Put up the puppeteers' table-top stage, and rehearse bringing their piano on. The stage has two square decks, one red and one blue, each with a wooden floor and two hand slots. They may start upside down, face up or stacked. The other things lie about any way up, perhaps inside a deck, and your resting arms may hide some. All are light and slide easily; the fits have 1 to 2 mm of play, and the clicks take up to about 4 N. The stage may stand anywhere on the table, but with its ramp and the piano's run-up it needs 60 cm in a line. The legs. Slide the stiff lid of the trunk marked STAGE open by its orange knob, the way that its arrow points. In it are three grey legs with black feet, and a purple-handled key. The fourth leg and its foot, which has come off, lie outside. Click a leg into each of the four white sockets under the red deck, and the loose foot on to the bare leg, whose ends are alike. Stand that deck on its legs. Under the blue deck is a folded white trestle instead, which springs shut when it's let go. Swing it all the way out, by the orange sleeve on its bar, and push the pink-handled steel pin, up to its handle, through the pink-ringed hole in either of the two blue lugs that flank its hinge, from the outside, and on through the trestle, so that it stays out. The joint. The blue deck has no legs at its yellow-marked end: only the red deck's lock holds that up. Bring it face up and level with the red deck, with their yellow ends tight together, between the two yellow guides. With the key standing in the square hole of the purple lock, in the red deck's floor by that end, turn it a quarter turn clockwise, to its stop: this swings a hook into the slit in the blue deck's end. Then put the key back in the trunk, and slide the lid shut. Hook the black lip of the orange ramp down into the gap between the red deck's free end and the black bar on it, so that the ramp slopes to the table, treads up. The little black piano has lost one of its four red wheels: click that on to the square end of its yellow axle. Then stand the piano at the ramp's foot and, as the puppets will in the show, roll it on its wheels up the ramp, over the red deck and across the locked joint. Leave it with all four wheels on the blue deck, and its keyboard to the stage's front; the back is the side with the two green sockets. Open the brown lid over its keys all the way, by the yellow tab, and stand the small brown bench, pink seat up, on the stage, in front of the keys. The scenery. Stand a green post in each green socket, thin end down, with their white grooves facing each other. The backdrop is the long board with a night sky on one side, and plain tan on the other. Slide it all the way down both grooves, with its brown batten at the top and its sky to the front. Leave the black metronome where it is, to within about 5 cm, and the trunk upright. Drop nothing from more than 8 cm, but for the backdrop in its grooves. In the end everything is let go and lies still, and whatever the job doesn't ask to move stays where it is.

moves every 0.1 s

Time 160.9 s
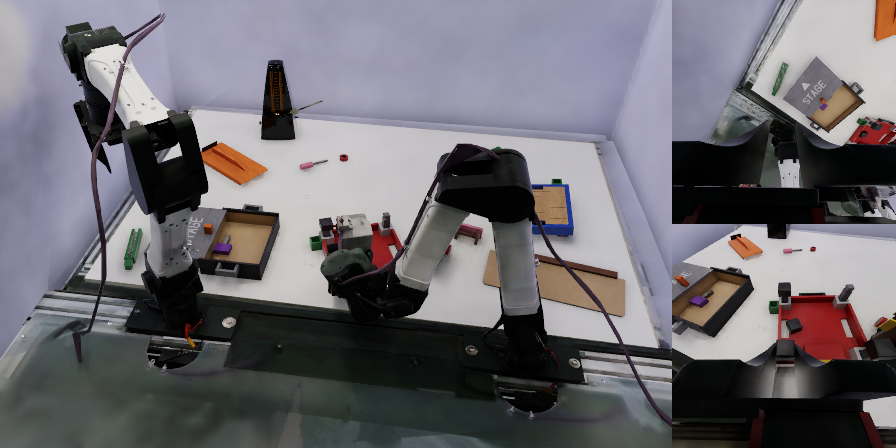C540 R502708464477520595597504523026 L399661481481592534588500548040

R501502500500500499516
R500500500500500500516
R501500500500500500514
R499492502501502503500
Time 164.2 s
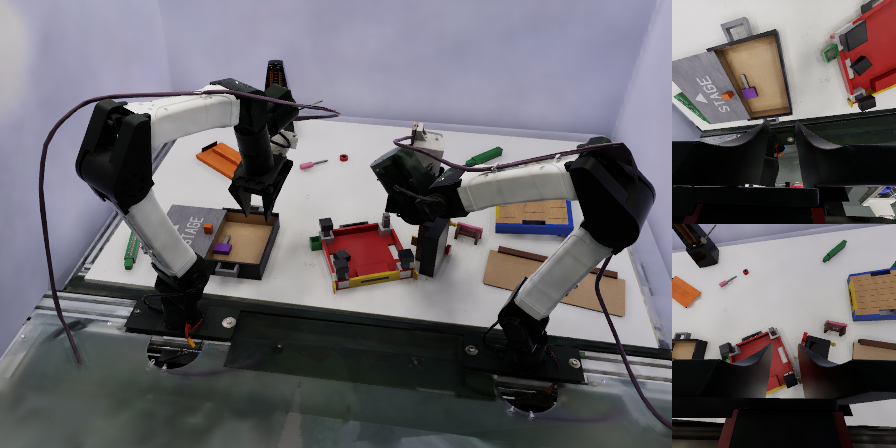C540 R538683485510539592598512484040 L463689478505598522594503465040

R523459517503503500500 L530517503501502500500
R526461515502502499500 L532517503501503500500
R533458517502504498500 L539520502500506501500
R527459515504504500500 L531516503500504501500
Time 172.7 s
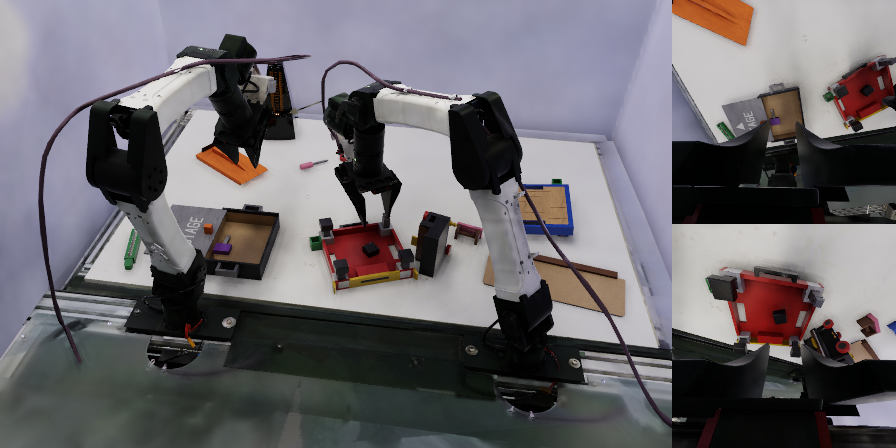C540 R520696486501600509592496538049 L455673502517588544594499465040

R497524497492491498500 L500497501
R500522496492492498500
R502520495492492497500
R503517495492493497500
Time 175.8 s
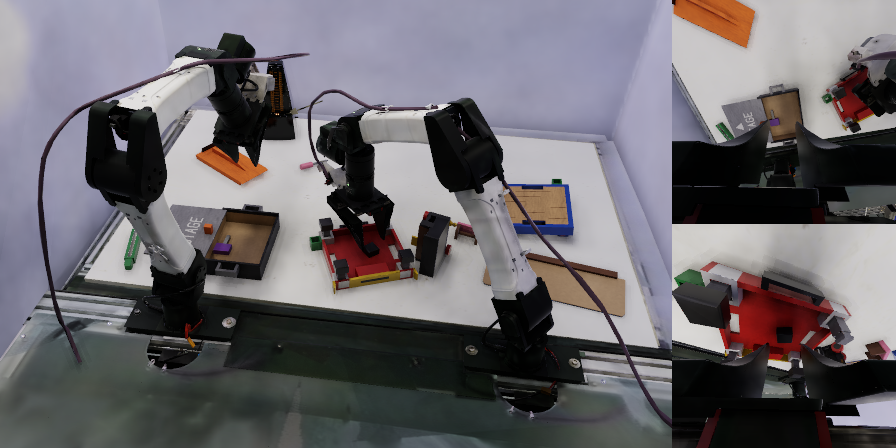C540 R518711486503600498586499552049 L455672503518588545594498466040

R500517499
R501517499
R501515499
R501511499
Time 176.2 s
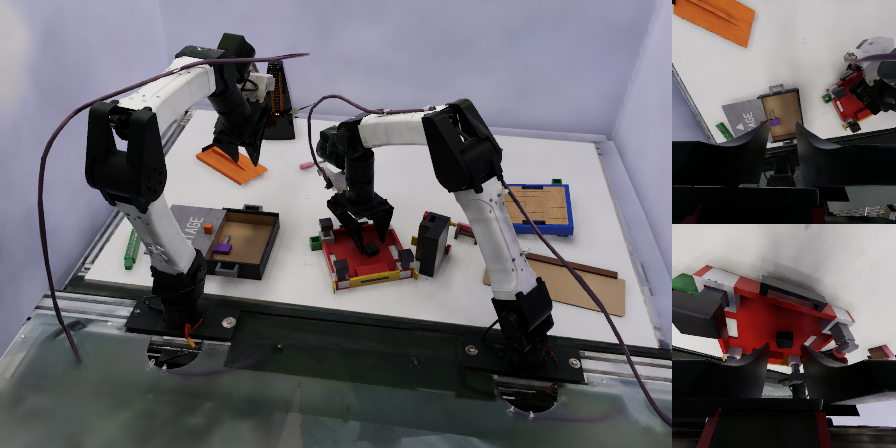C540 R518714486503600498585499552049 L455672503518588545594498466040

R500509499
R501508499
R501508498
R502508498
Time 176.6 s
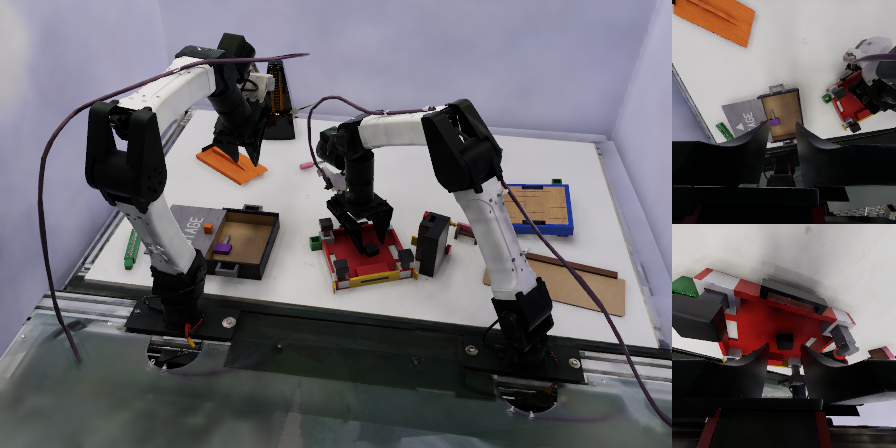C540 R518715486503600498585499552049 L455672503518588545594498466040

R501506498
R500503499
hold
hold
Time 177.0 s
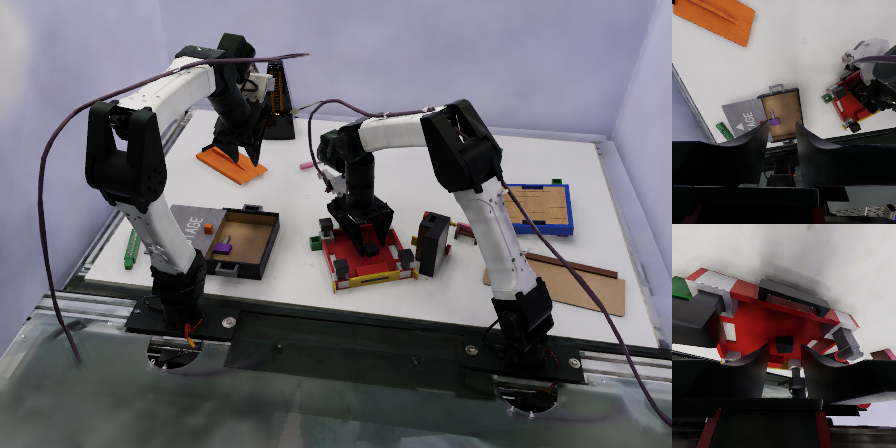C540 R518716486502600498585499552049 L455672503518588545594498466040

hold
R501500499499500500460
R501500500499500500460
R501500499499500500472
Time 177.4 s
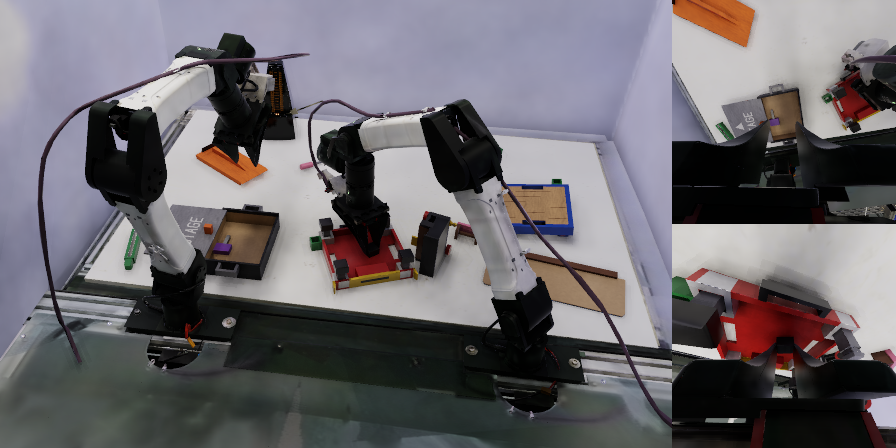C540 R518716485502600498585499552025 L455672503518588545594498466040

R501500500500500499486
R501500500500500499486
R501500500500501499486
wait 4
R499491501
R499482500
R500467502500503501490
R501453503501506501490
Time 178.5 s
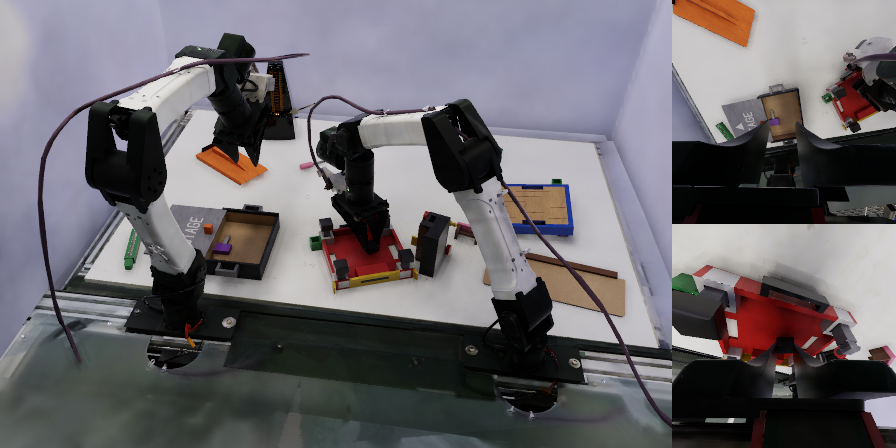C540 R517713486502600498586499552025 L455672503518588545594498466040

R508446514501511502490
R517443523500516502490
R525451532500518501490
R528465531499517500490
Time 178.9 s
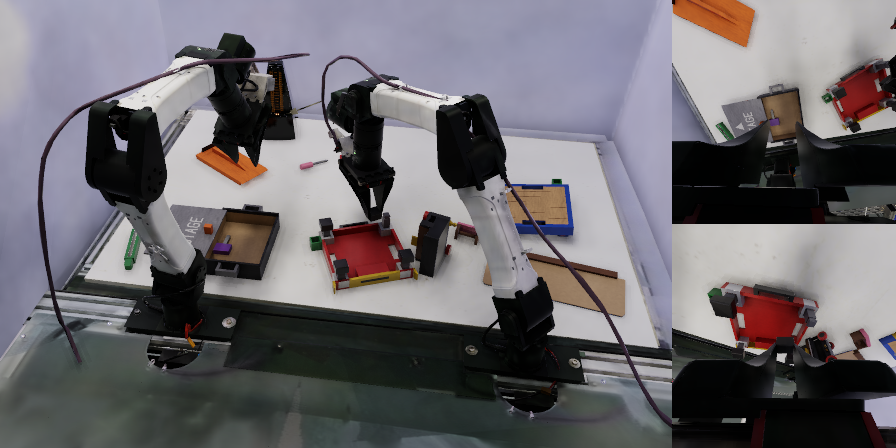C540 R520698496498600502592501540025 L455672503518588545594498466040

R526481523496513498490
R518491510495508498490
R511498506496509499490
R508502504498510500490
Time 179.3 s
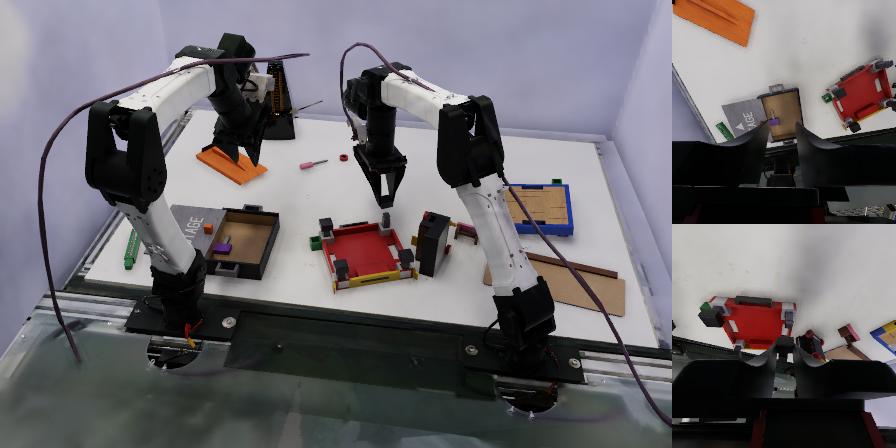C540 R526697501500600499595500531025 L455672503518588545594498466040

R506504506500511501490
R505505507500510501490
R504507505500507501490
R501509503500505501490
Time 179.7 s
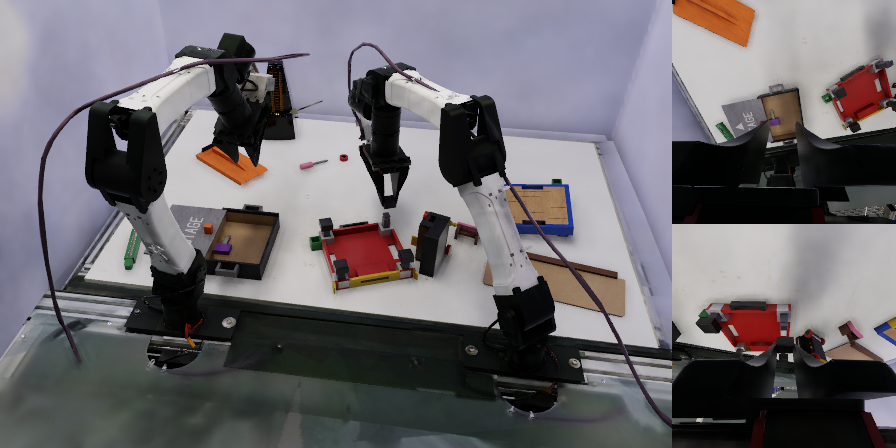C540 R528698502501600498597500523025 L455672503518588545594498466040

R500511502500503501490
R499511502
R499510503502502502490
R499508503502502502490
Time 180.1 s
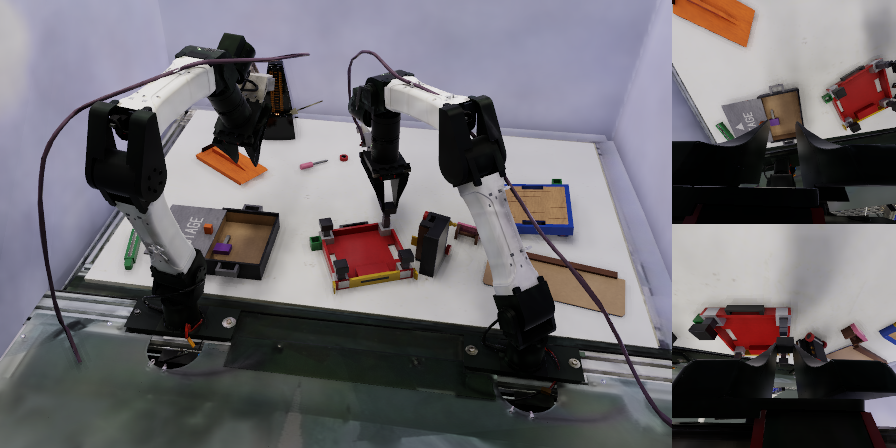C540 R528702501501600496597499523025 L455672503518588545594498466040

R498503504502502502490
R498497505503502503490
R498495505503502503490
R498495504502502502490
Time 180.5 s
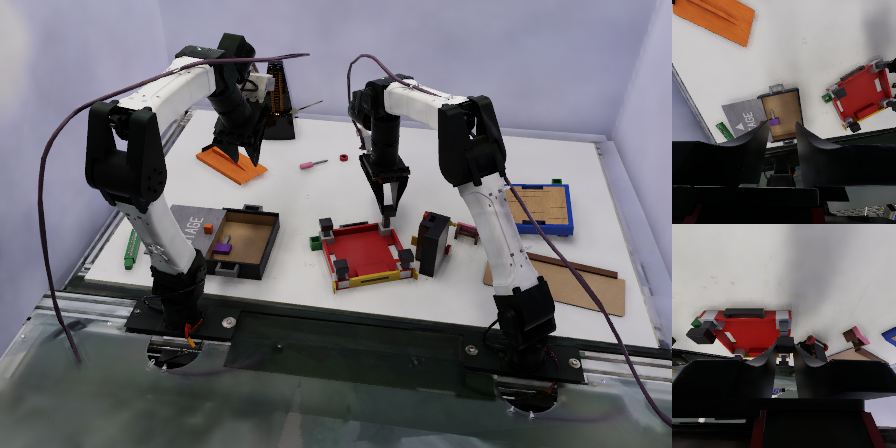C540 R528703502501600497597500522025 L455672503518588545594498466040

R499495503502502502490
R500495503
R500495502
R500495501
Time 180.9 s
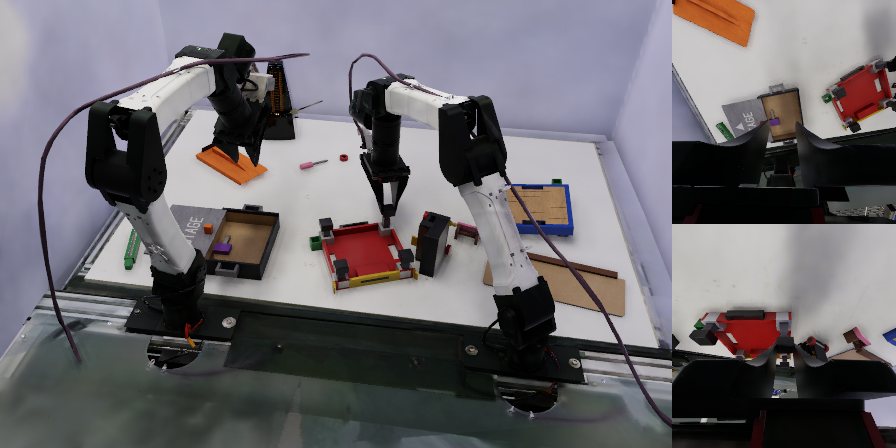C540 R528703503500600497598501521025 L455672503518588545594498466040

R500495500
R500495499
R500495499
R500495499
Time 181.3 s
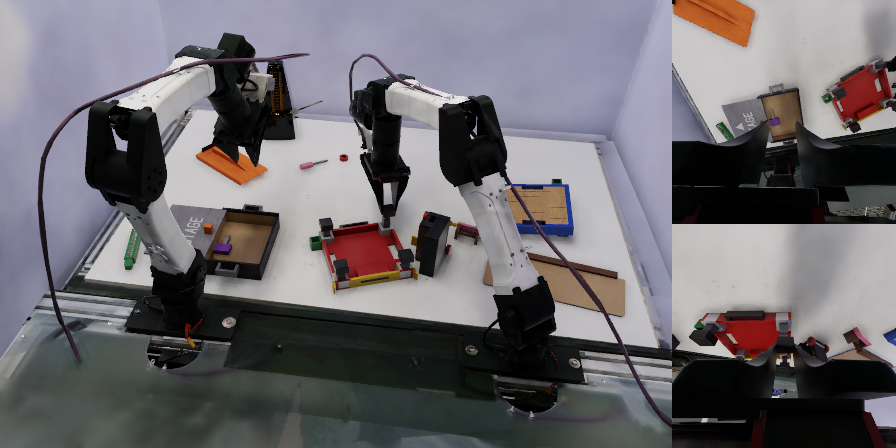C540 R528704502500600497598501520025 L455672503518588545594498466040

R500495500
R499496500
hold
hold
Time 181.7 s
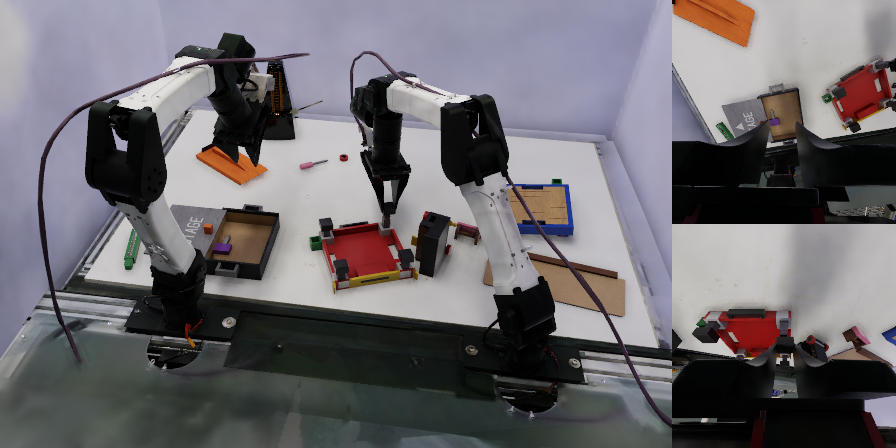C540 R528702502499600498598501520025 L455672503518588545594498466040

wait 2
R498503500
R497505501499498500490
R497505501
R497505501
R497505501
R497505501
R498504502
R499504502
R499505501
R501507499
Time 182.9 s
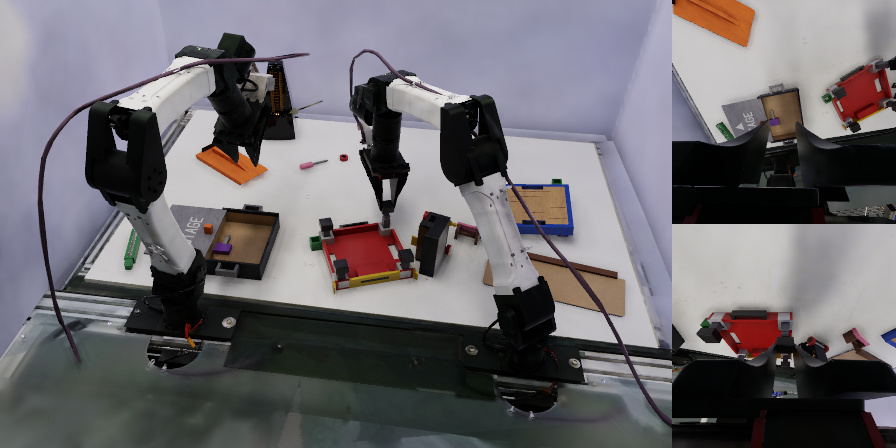C540 R527702503498600499598502521025 L455672503518588545594498466040

R501506498
R501503499
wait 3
R500501499
R500503498
R500504498
R501505498
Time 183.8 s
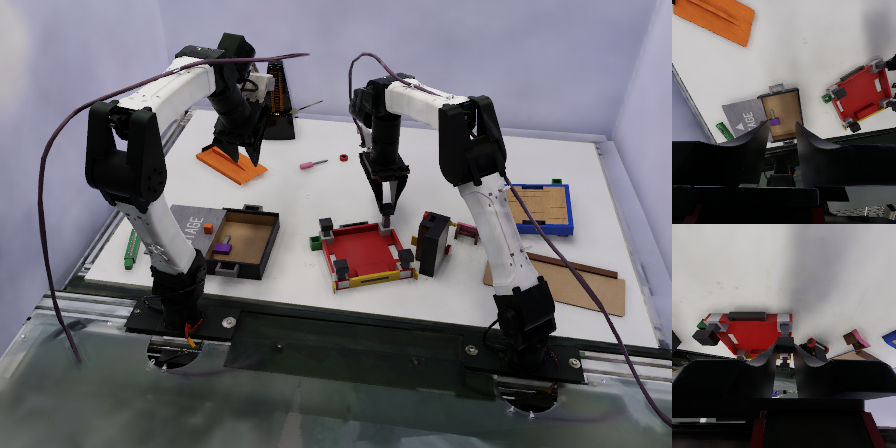C540 R527703503499600498598501521025 L455672503518588545594498466040

R500506498
R500507498
R500505499
R500504499
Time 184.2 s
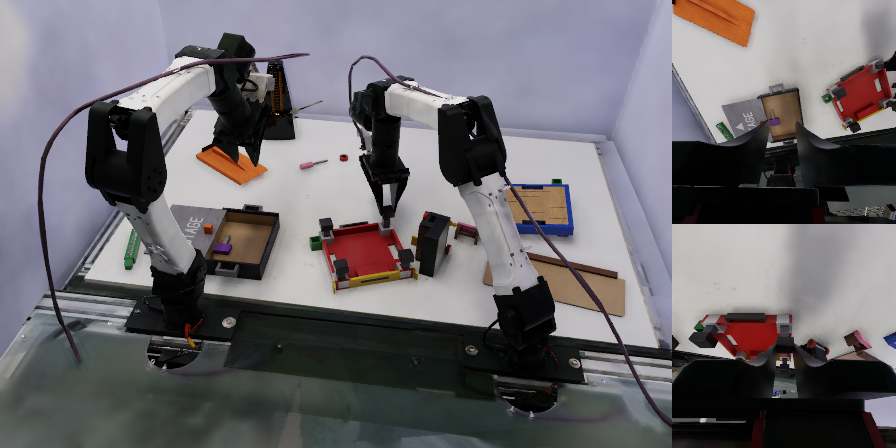C540 R527705503499600497598501521025 L455672503518588545594498466040

R500502499
R500502499
R500502499
hold
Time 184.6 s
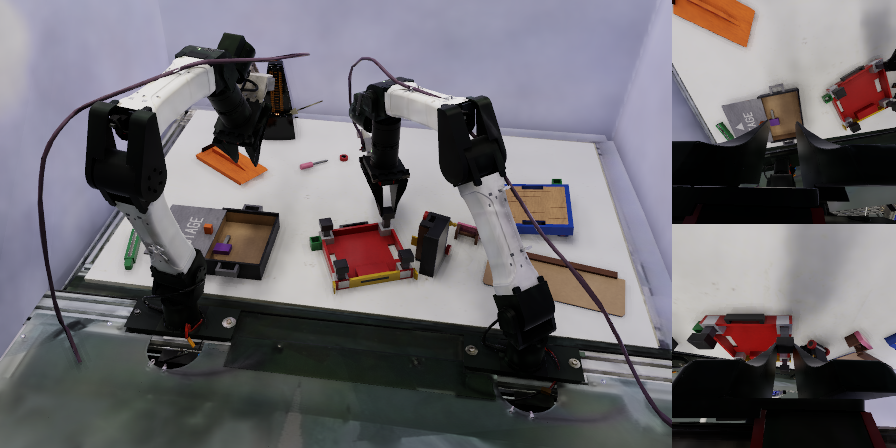C540 R527705503499600497598501521025 L455672503518588545594498466040

hold
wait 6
R500501500
R500504500500500500490
R500505500
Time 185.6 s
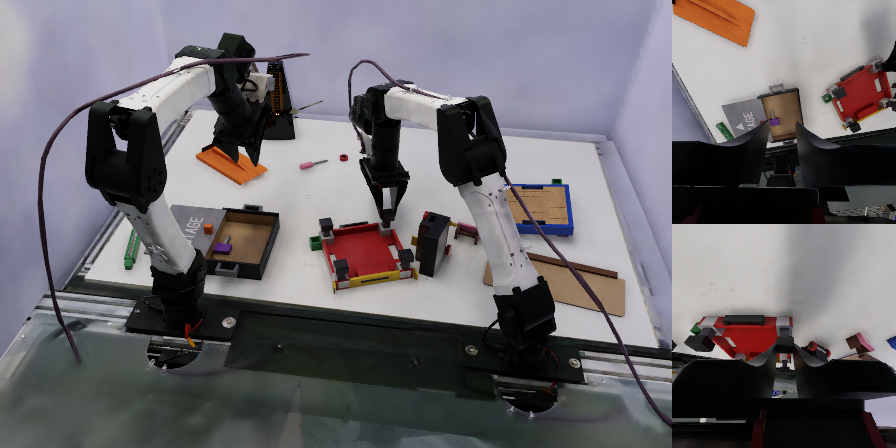C540 R527707502499600497598502521025 L455672503518588545594498466040

R499505501
R499507501
R499508501
R499508501
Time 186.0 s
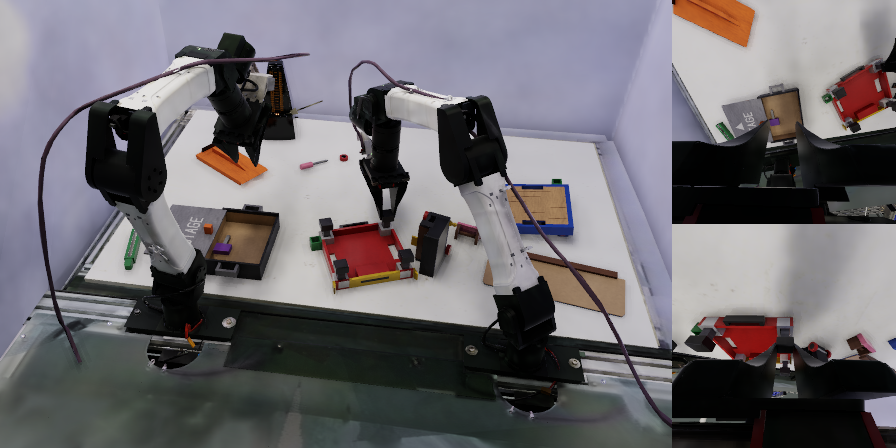C540 R527707502499600497598502521025 L455672503518588545594498466040

R499507501
R499507501
R499507501
R499507501
R499507501
R499507501
R499507501
R499507501
R499507501
R499507501
R499507501
R499507501
R500504500499500500516
R500500500500500500516
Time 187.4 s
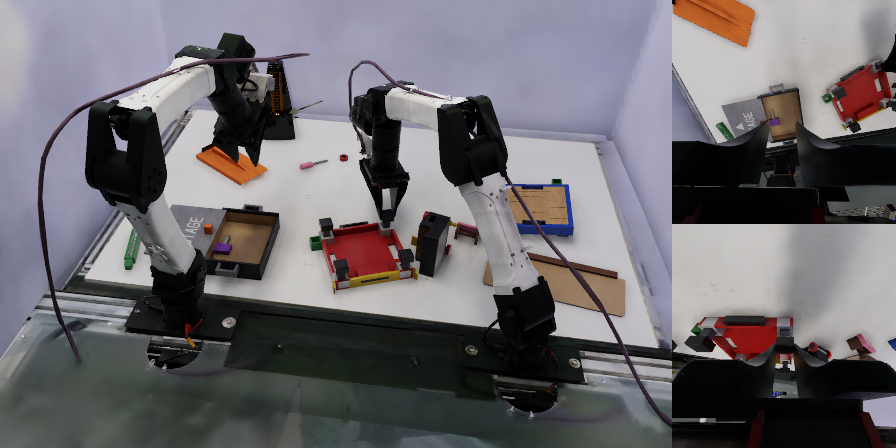C540 R527707502498600497598502521032 L455672503518588545594498466040

R500500500500500500513
R501498500
R501497500
R501497499
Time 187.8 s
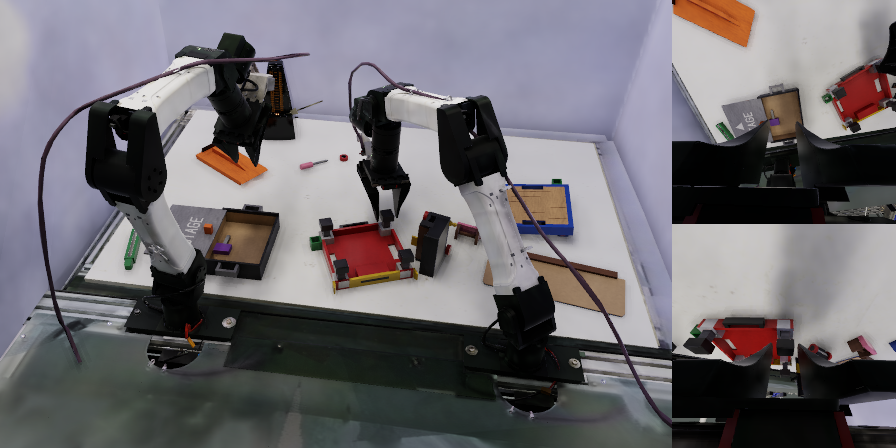C540 R527708503498600498598502521039 L455672503518588545594498466040

R501489499
R501480499
R500465499503500500500
R498450499507500502500
R488458488512500503500
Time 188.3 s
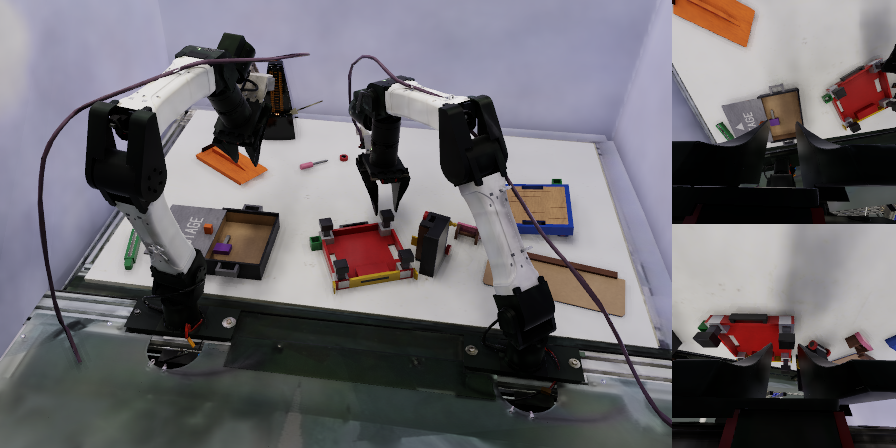C540 R526703503497600500598503522039 L455672503518588545594498466040

R479466477517500504500
R480475479516501503500
R474489483516502504500
R472501492516504504500
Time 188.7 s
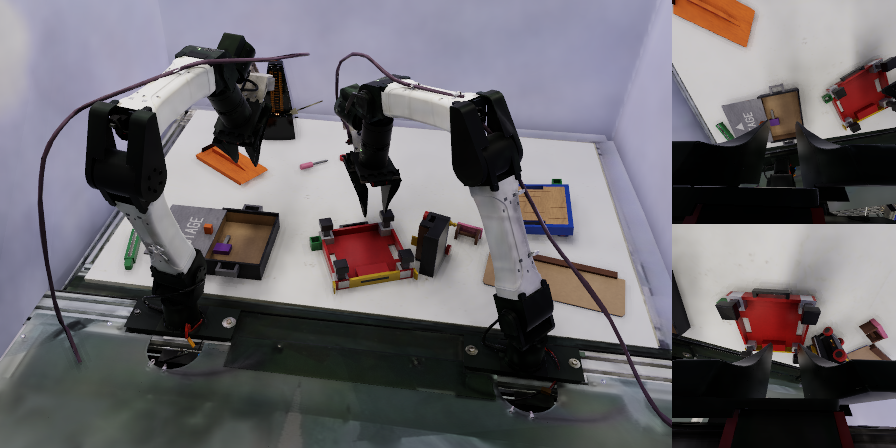C540 R519698492494599510596503526039 L455672503518588545594498466040

R474511489514505502500
R471510486514505503500
R465505486516504505500
R466503488516505506500
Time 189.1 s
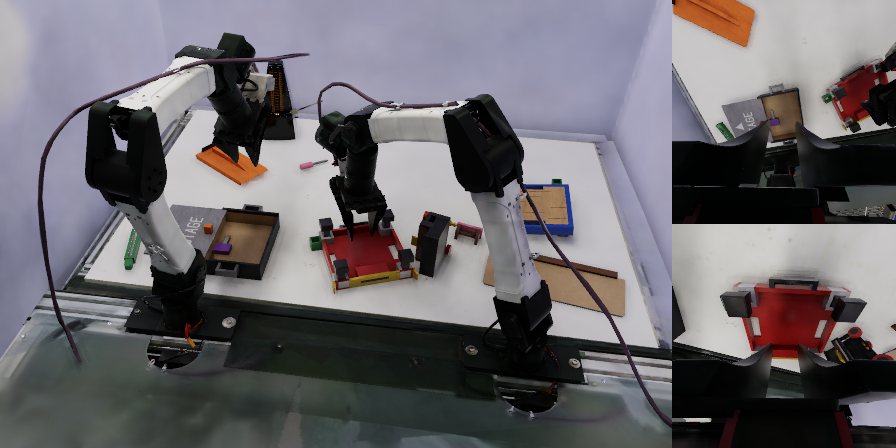C540 R512705483494598517596501527039 L455672503518588545594498466040

R468501491517505506500
R471500495516506506500
R476499497515506505500
R479497500514506505500
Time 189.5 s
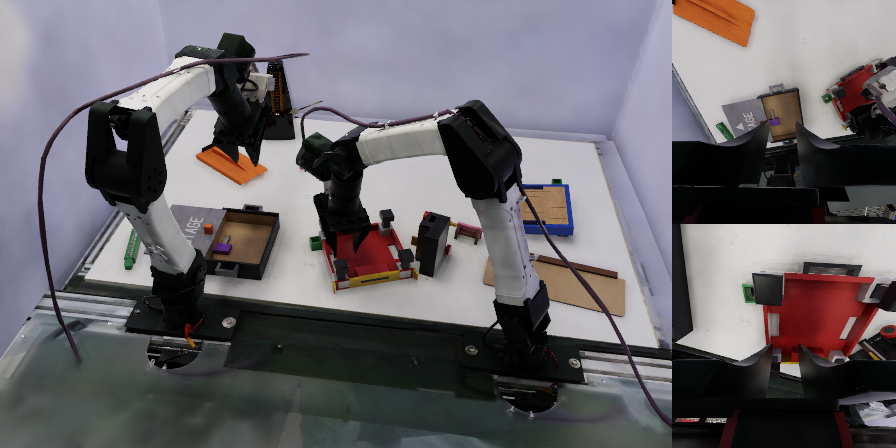C540 R504710476492596525596501526039 L455672503518588545594498466040

R483495503513505505500
R487492506511505504500
R489490507512505505500
R490489507513504505500
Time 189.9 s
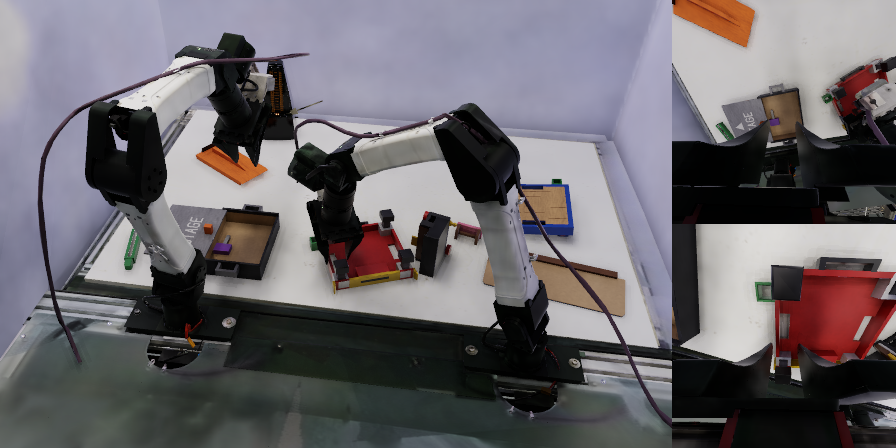C540 R500712474490594532597502525039 L455672503518588545594498466040

R491490505514504504500
R490490505514503504500
R489489507514504505500
R491490508514504505500
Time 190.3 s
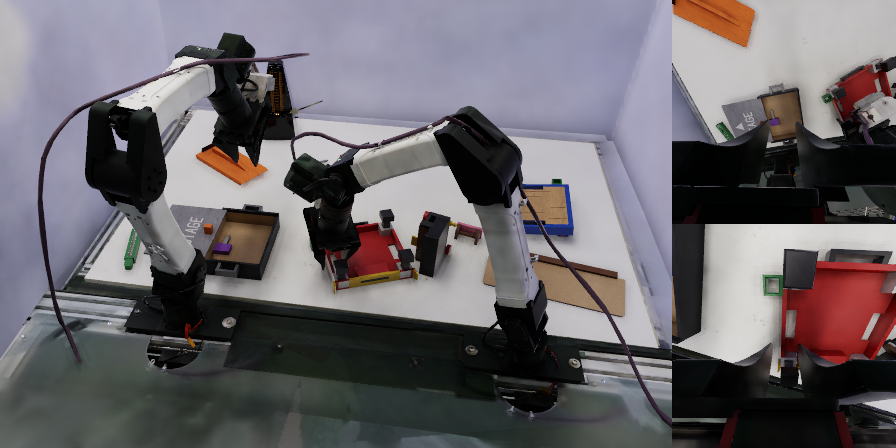C540 R498713471489592538597501526039 L455672503518588545594498466040

R493488510512504505500
R494486511510504504500
R495485512508504504500
R496485512507503503500
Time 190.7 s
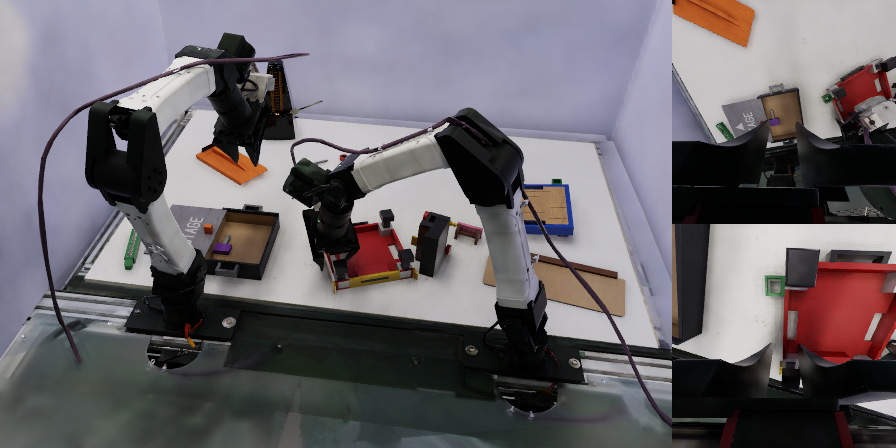C540 R498714471488590542597501525039 L455672503518588545594498466040

R496486511506503503500
R496486510506503503500
R496487509506502503500
R497489507504502502500
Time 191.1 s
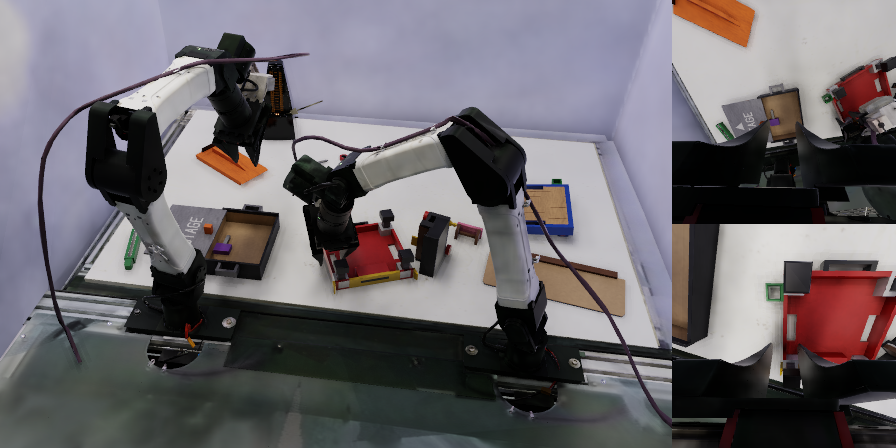C540 R497711473488588546597502523039 L455672503518588545594498466040

R497494505
R498498502
R498499501
R497499501
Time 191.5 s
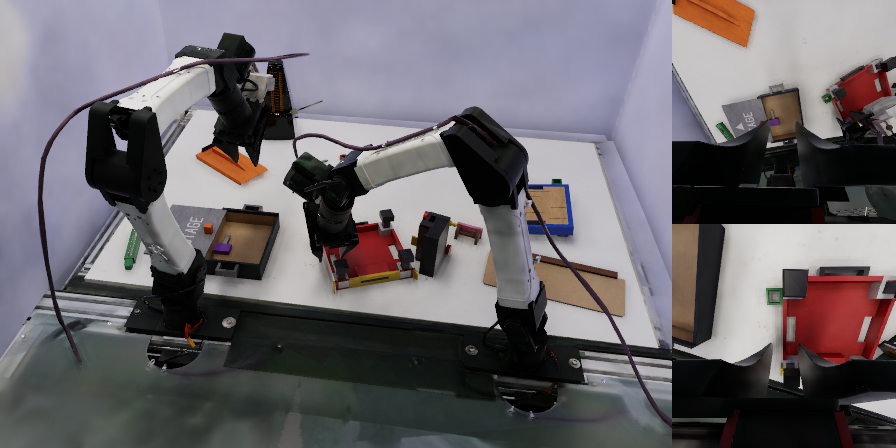C540 R497710474487587548598502522039 L455672503518588545594498466040

R498500500
hold
R502504498
R502504498
R502504498
R502504498
R502504498
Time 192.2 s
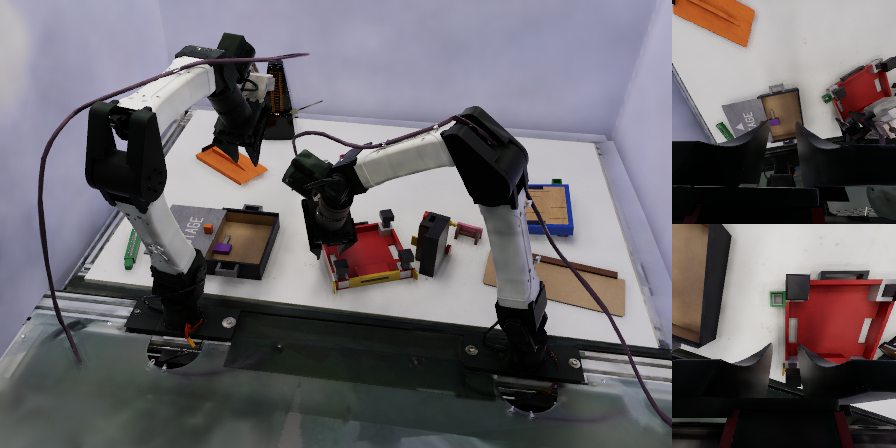C540 R496709475486587548597503522039 L455672503518588545594498466040

R503510502499500499480
R503514505499500498480
R504517506499500498486
R502519507
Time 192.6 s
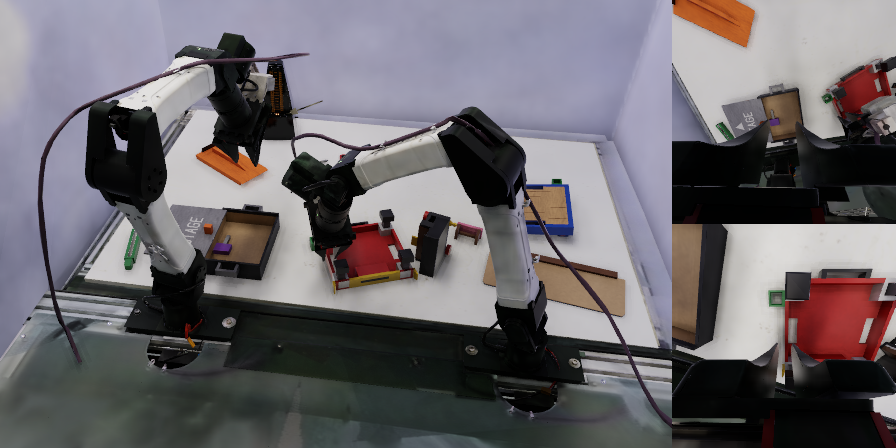C540 R496711474487587548598502522020 L455672503518588545594498466040

R501518508
R501516509
R501516509
R502516509
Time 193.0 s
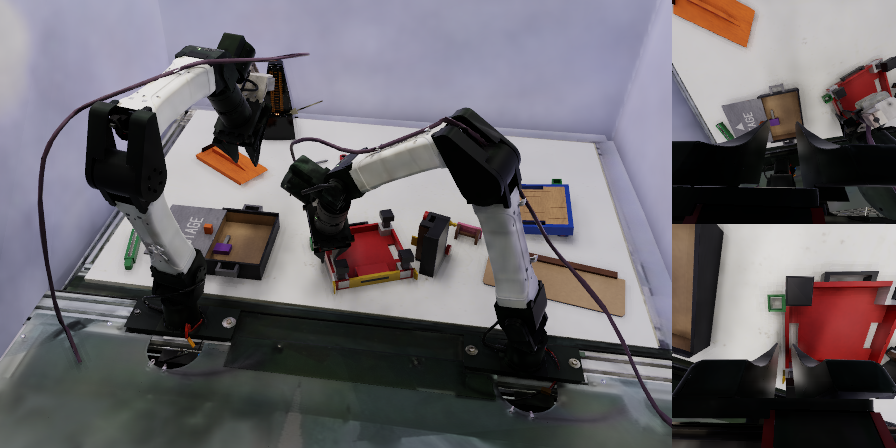C540 R496713476488587548598502521020 L455672503518588545594498466040

R502517508
R502515507
R503513505
R503511503
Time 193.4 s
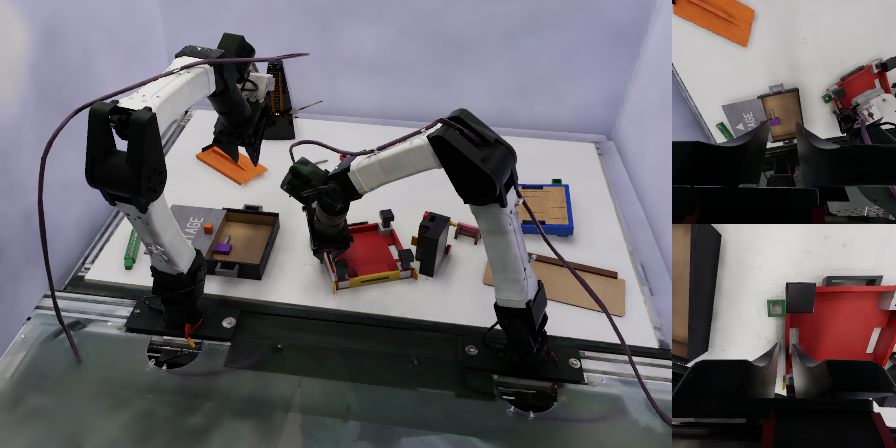C540 R495715477488587548598502521020 L455672503518588545594498466040

R503510503
R504510502
R504510502
R504510501
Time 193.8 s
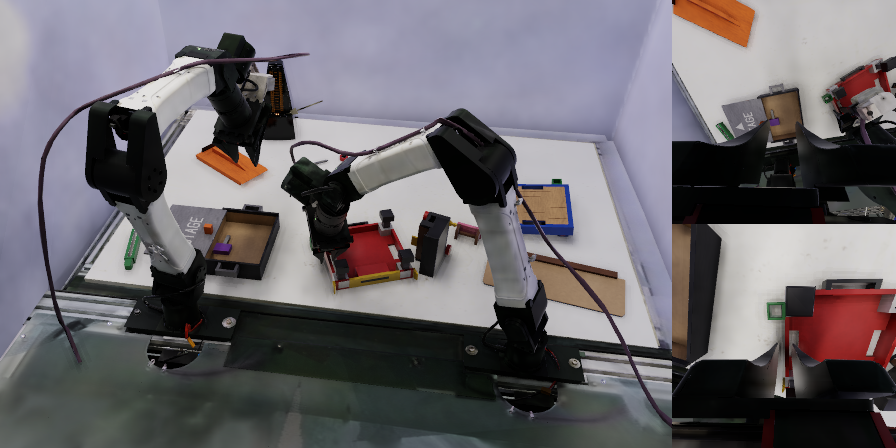C540 R496716478488587549598502522020 L455672503518588545594498466040

R504508500
R502505498
R500502498
hold
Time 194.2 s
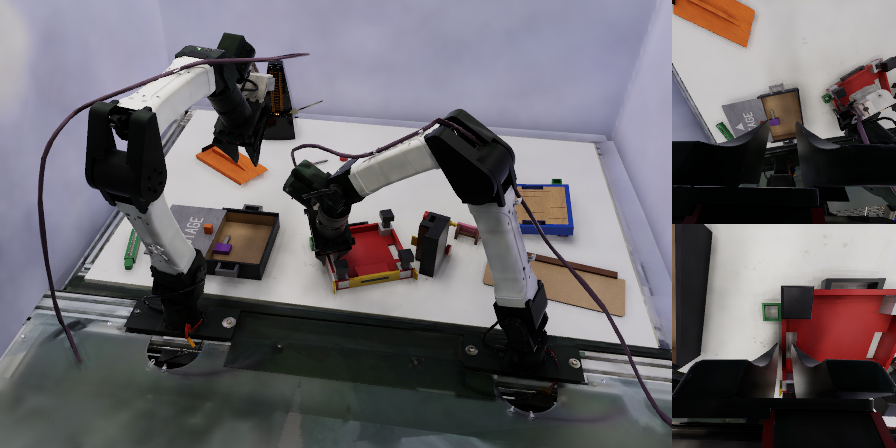C540 R497717478488587548597501522020 L455672503518588545594498466040

hold
hold
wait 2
R500500498499500500480
R500500498499500500480
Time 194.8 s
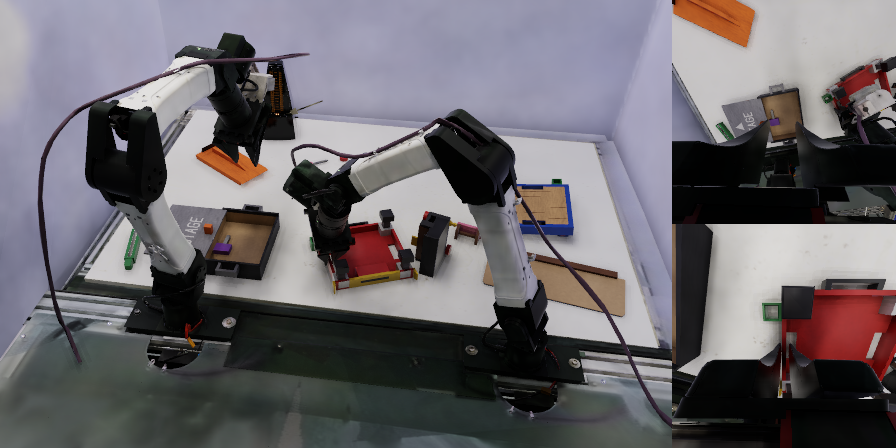C540 R496717478488587548597501523009 L455672503518588545594498466040

R500500498499500500489
R501500499500501500495
R501500499500501500495
R501500499500500500495
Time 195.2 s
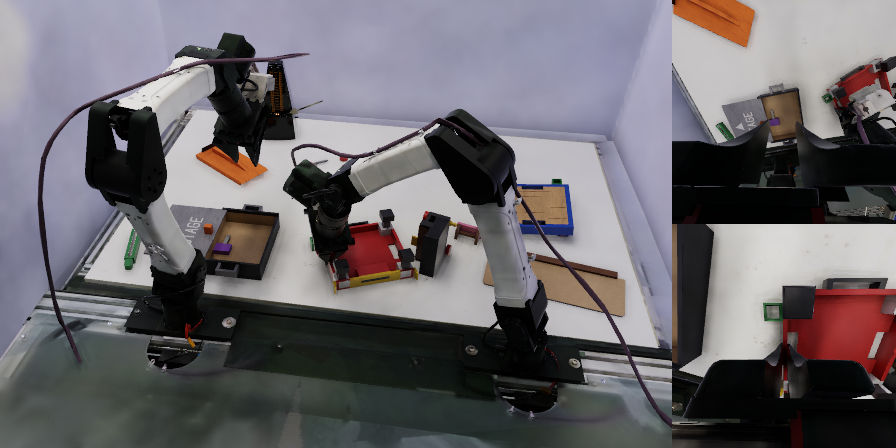C540 R496717478487587548597502522006 L455672503518588545594498466040

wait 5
R501490499 L493497499503496500500
R500480499 L486493497505492500500
R496473495499502504495 L473486494507489499500
R491467491498503508495 L463482490508488499500
R486460489498505512495 L458482487506489500500
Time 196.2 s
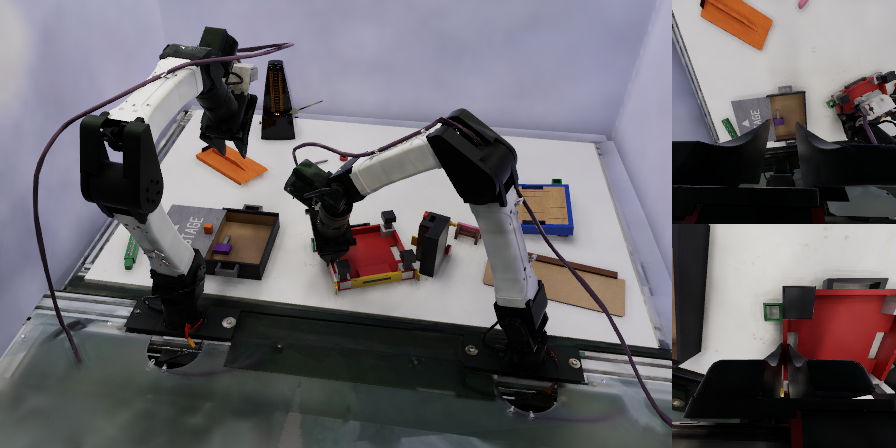C540 R497716477487588545598503521006 L447666502514583554597498476040

R479452489498507519495 L458485484506488500500
R472447489499509524495 L460488483505487501500
R475452493501507521495 L474493487504492500500
R475451498501508522495 L487500490501497500500
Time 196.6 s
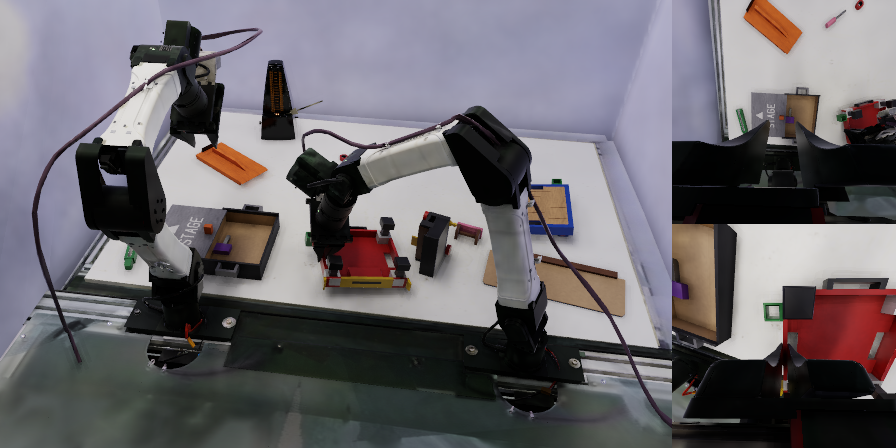C540 R493709472477588542597519513006 L435660499506578563600500491040

R474451504501509524495 L498507493
R470445511501510528495 L501510495496502501500
R466437516502510531495 L502510495496502501500
R463431522502510534495 L501510496496502501500
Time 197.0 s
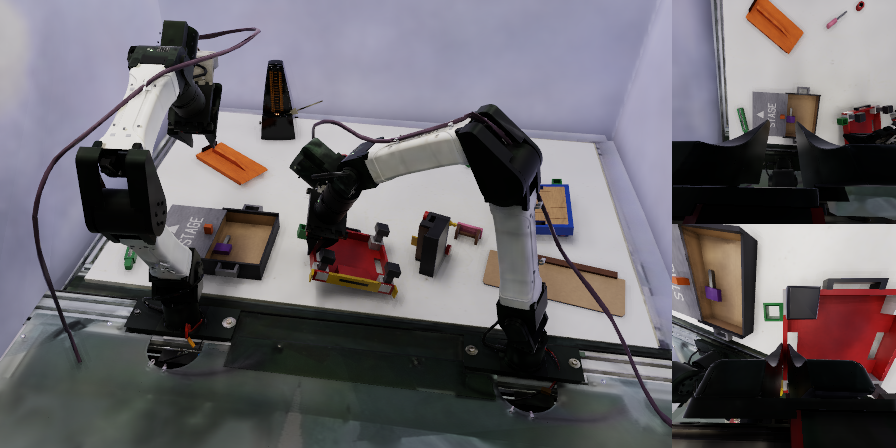C540 R488703471466585540594535503006 L435660499506578562600500491040

R463427528502511535495 L501509497497502501500
R469436525504508529495 L501506498
R468431527504507530495 L501503499
R470436521506504525495
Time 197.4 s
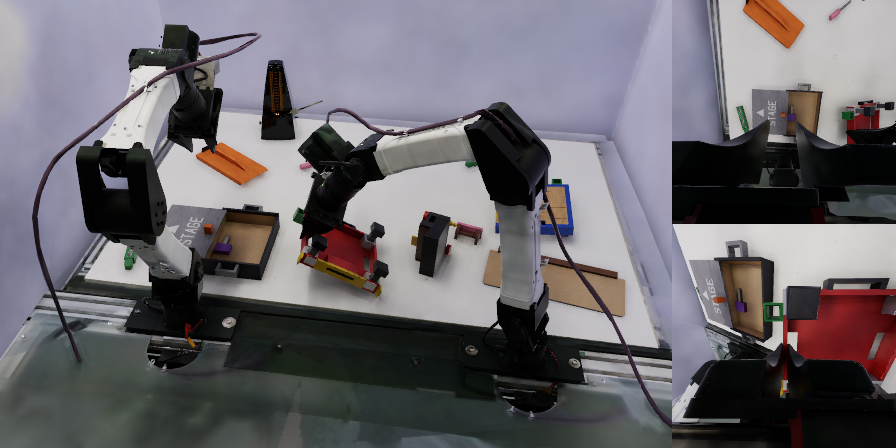C540 R485698475458581541587549493006 L435662498506580560600500490040

R468427525506504529495
R469431522507503526495
R470434519508501524495
R472436517509501522495
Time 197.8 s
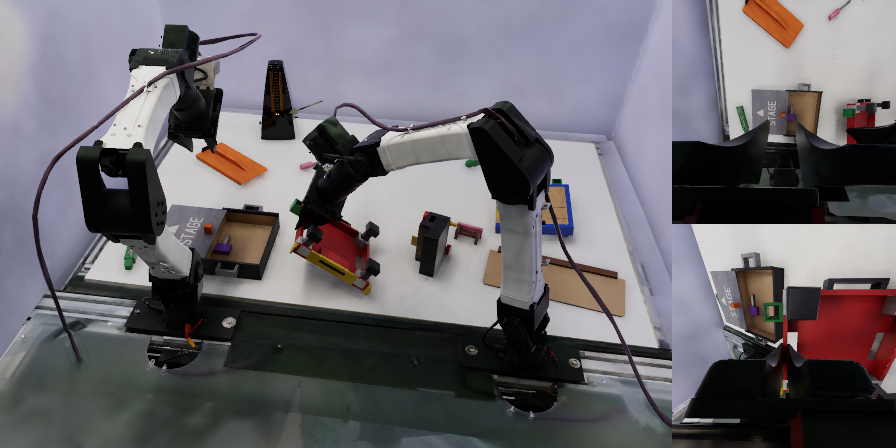C540 R483695477453578541582556489006 L435662498506580560599500490040

R472426523509502526495
R474428522509502524495
R476430521509502523495
R478434518510501519495
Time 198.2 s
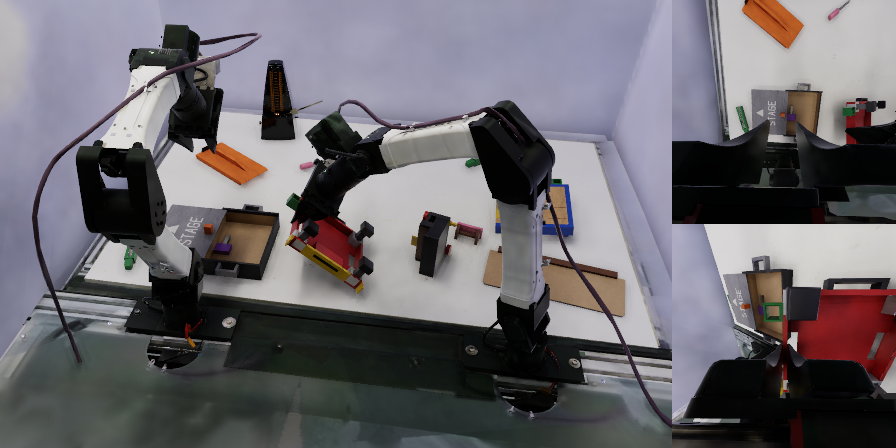C540 R481692479448575540578562486006 L435662498506580560599500490040

R476423523510502524495
R478424523511502523495
R479426523511502522495
R481431520512502519495
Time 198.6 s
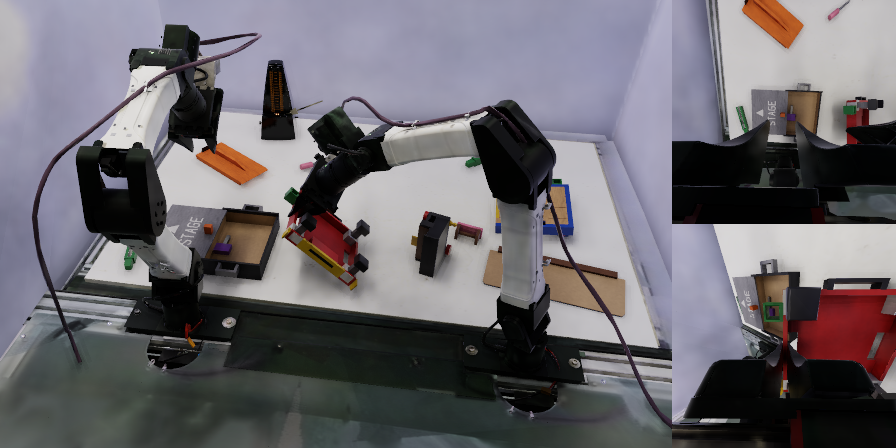C540 R480690480444573540574565484006 L435662498506580560599500490040

R481429520512502519495
R481429519512501519495
R481430519512501519495
R482432519513501518495
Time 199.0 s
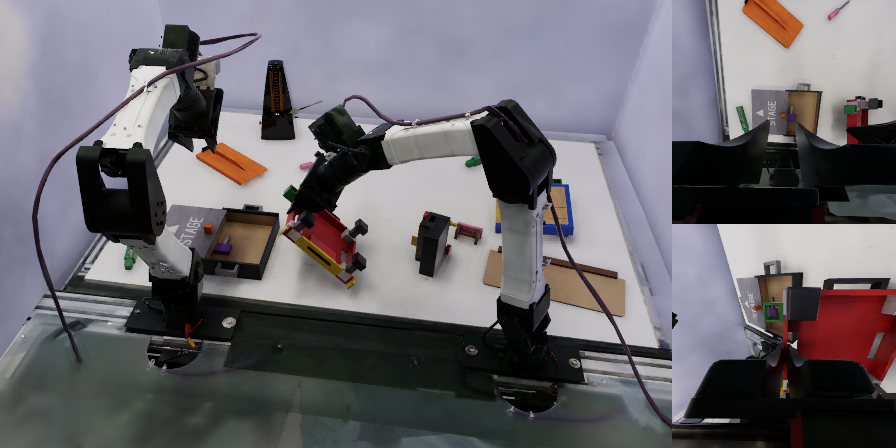C540 R479689481443572540572567483006 L435662498506580560599500490040

R482420524513502523495
R482420524513502522495
R483422523513502522495
R483425520513502519495
